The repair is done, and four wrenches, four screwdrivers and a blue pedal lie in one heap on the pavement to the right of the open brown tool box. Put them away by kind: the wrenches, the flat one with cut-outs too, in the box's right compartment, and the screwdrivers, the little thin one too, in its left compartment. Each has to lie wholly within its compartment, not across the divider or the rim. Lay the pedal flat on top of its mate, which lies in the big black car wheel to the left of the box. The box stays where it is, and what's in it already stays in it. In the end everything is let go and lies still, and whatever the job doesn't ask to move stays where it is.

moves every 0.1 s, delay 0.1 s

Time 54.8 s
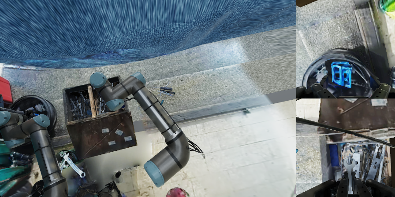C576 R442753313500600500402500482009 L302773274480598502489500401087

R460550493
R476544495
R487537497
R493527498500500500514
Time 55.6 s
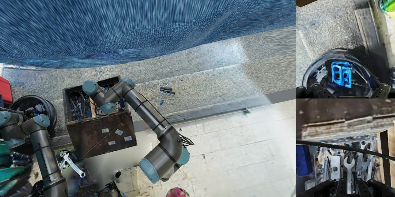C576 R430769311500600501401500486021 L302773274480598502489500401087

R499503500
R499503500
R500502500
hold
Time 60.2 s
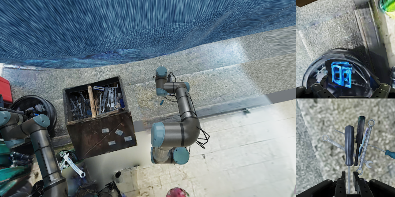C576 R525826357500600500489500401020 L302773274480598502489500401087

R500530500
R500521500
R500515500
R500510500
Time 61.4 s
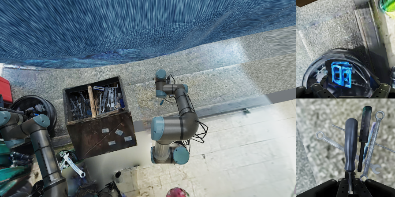C576 R525835357500600500489500401006 L302773274480598502489500401087

R500486500500500500494
R500468500
R500451501
R495430499
R490415496500502500494
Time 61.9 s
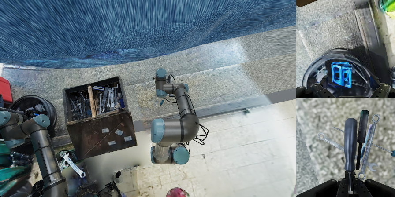C576 R525827356500600500489500401006 L302773274480598502489500401087

R478408491500515500494
R468405486501528500494
R463414483501536500494
R460422481501540500494
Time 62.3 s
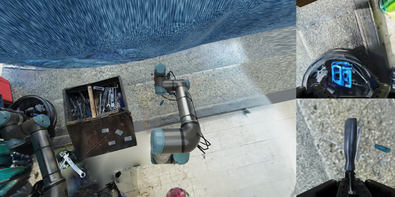C576 R519806354500600500475500403006 L302773274480598502489500401087

R465438483501535500494
R470451486500528500494
R478464490500519500494
R484474493500513500494
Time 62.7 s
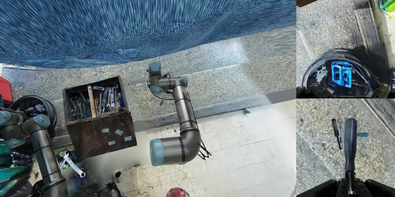C576 R512793351500600500452500412006 L302773274480598502489500401087

R490483495500507500494
R494489497500504500494
R497493498
R498495499
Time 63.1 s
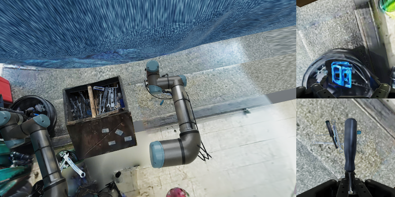C576 R509789349500600499445500417006 L302773274480598502489500401087

R499496499
R499496500
R499497500
R500498500
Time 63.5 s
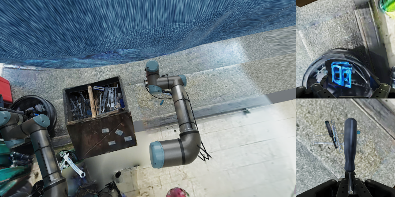C576 R509788349500600499444500417006 L302773274480598502489500401087

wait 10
R493491498500501500494
R487482496500503500494
R474461491499507501494
R462444488499511501494
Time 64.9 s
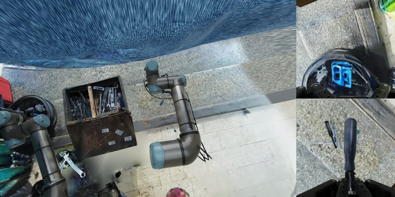C576 R507786349500600500443500418006 L302773274480598502489500401087

R449430484498515502494
R439422480498519502494
R429422476497522503494
R421425473497525503494
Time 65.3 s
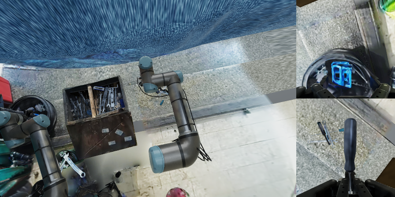C576 R496771346499600498434498425006 L302773274480598502489500401087

R412436471496527504494
R406445469496529504494
R399459467496530505494
R395470465497531505494
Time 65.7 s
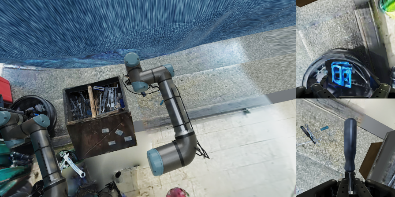C576 R473753338494600496418493443006 L302773274480598502489500401087

R392483464497532506494
R391492464497532506494
R390498464498532506494
R389501464498531506494
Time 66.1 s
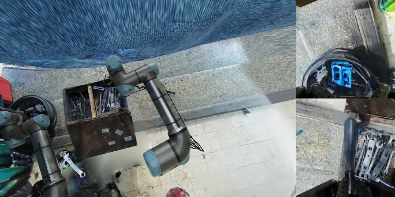C576 R447749330488599496406488467006 L302773274480598502489500401087

R388503464499530505494
R388504464499528505494
R388505464499526505494
R388505463499524505494
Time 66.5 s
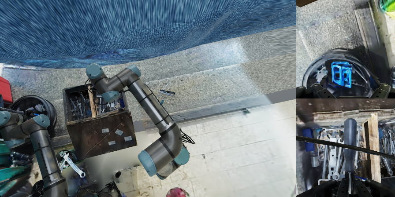C576 R424749322484599499402484489006 L302773274480598502489500401087

R392511465500520504494
R395517466500517503494
R411533472500512502494
R425547477500508502494
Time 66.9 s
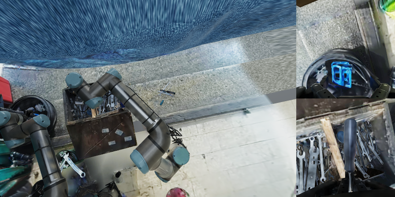C576 R398752314481598502402480506006 L302773274480598502489500401087

R446554484500504501494
R463556490
R478548494
R487540497
